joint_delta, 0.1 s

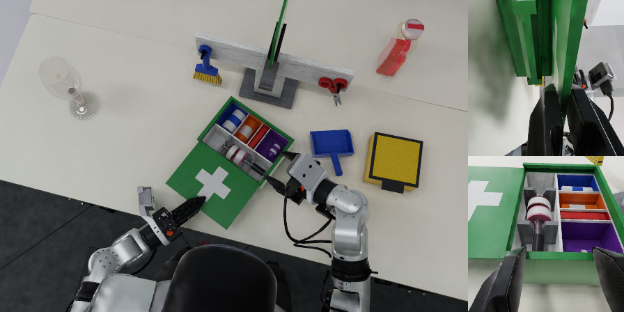R joints -26 -22 5 -16 -1 40 64, 295 -33 78, 34 84 -43, 93 -37 1, 50. L joints 24 23 7 -19 -100 43 -19, 194 96 62, 77 -64 0, 0 0 100, 5. Camera 74 -2 940, 25 6 -97, 24 -97 0

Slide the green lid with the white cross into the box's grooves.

R503498504494495515496501 L476473516511509526514495
